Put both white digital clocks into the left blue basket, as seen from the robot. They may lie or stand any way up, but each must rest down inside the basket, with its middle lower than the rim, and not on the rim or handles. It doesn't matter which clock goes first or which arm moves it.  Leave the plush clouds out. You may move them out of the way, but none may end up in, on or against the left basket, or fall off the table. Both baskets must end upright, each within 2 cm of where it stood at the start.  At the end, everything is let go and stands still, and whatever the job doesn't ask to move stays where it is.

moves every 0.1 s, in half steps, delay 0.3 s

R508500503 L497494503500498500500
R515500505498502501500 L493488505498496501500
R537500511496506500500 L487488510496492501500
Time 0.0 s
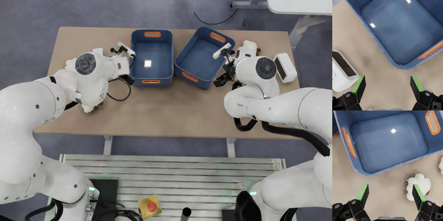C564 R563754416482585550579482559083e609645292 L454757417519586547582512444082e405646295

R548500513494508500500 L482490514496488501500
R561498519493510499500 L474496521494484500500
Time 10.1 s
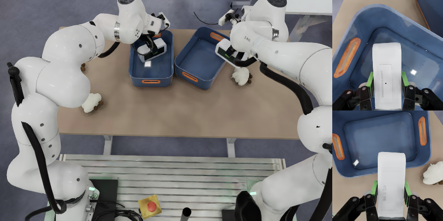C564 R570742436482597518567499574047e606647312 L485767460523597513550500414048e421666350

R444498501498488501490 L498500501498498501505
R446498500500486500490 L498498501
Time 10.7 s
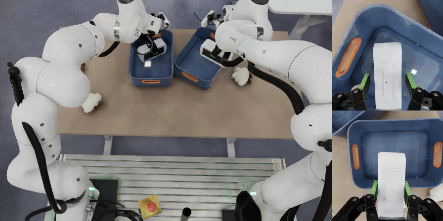C564 R554741436479597515556499583047e602648315 L484767461522597513550500414067e421666350

R442500502498486501490 L469448493500500500513
R442500502498486501490 L454456488
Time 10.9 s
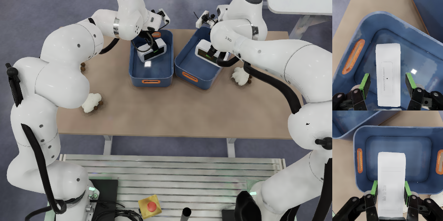C564 R548741436478597514552499585047e601649317 L484761461522597513550500414068e420665348

R436500502501486502490 L445462486
R435502500499484503490 L447462485
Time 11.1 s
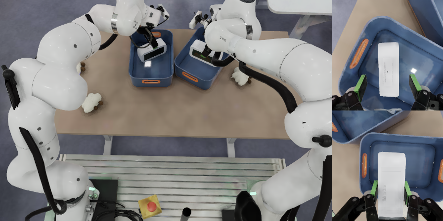C564 R542741436478597513548499588047e599650319 L483755460522597514550500414081e419663346

R433502499498484501490 L447460485
R432500502498484501490 L445462486
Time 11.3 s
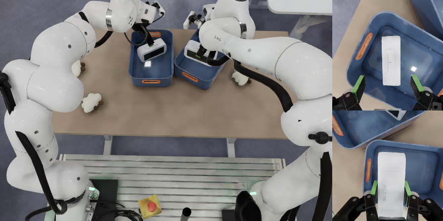C564 R536741436477597512543499590047e597650321 L478750460522597513550500414083e418660343

R427500501500484500490 L445462486
R431500500500482500490 L447460487
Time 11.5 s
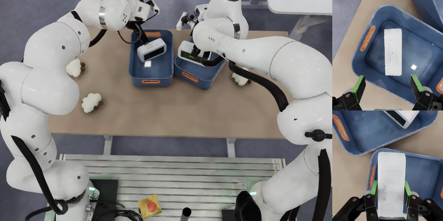C564 R530741435476597510538499593047e595652323 L472745458522597514550500414083e416658340

R432502502498482501490 L447460485
R432500502498484501490 L445462486
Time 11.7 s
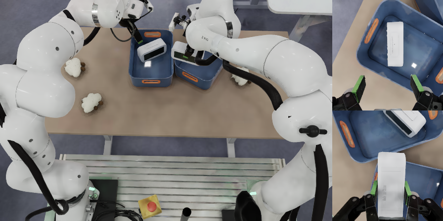C564 R522741435476597509532499595047e593653325 L466741457522597514550500414083e414656336

R430500502498484501490 L445462486
R429500500500484500490 L447460487
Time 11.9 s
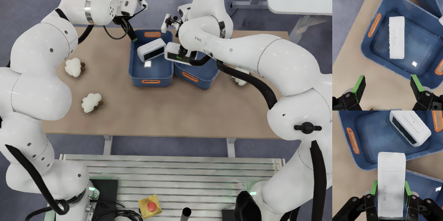C564 R515741435475597508526499597047e590655328 L461737456522597514550500414083e412654333

R432500502498484501490 L447460487
R432502502498482501490 L447462485
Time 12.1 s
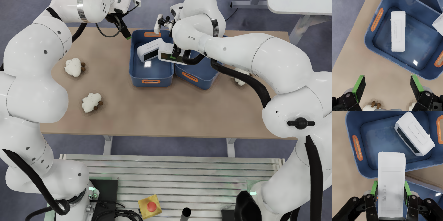C564 R508741435475597506520499598047e588657331 L455732454522597514550500414083e411652330

R436514502498484501490 L445462486
R439528503500486500490 L447460487
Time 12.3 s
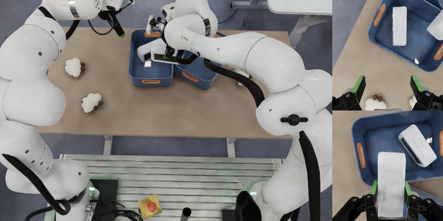C564 R500741434474597504514499599047e585660333 L449728453522597514550501414083e410651327

R451548502500488500490 L450462488
R462556502500490500490 L454466488
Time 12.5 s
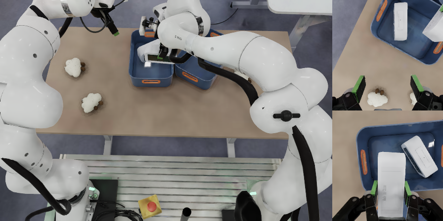C564 R493741434474597502508500600047e581663336 L444724452522597514550500414083e409650325

R480560504 L468478491
R491554504 L481486495
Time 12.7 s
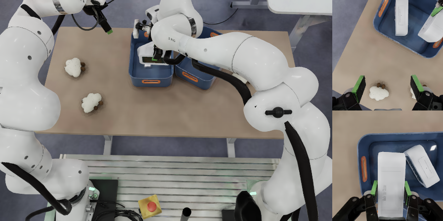C564 R488745434474597501503500600047e578666339 L438719451522597514550501414083e408650322

R496532501 L493496499
R500520500
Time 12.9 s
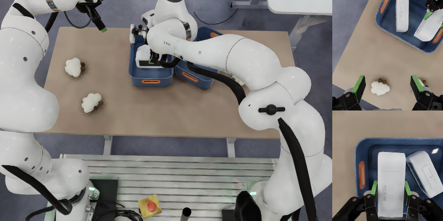C564 R484751434475597501500500600047e576669341 L434716450522597514550500414083e407649321

R498516501
R500524500
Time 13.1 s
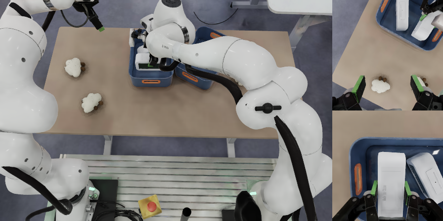C564 R484756434475597501500499600047e575671342 L432715449522597513550500414083e407649320

R499528503
R498524501
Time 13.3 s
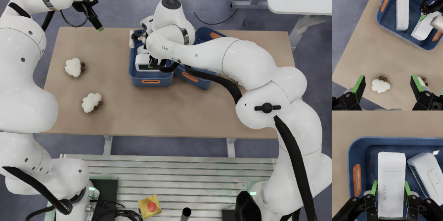C564 R484758434475597501500499600047e575671343 L432715449522597513550500414083e407649320

R498518501
R498514501
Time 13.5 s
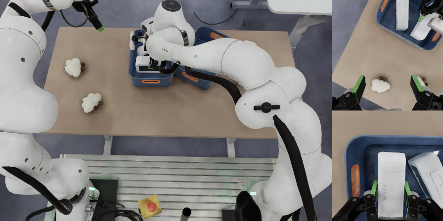C564 R484761434475597501500499600047e575671343 L432715449522597513550500414083e407649320

R498514501
R498516501
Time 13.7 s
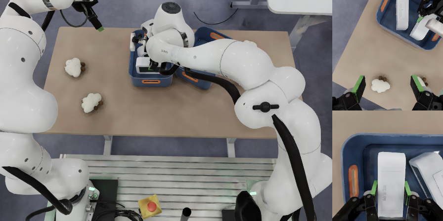C564 R484763434475597501500499600047e574672343 L432715449522597513550500414083e407649320

R498518501
R498512501
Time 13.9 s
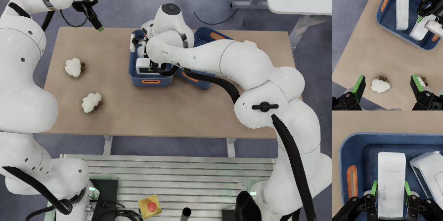C564 R484764434475597501500499600047e574672344 L432715449522597513550500414083e407649320

R500506500
R500502500
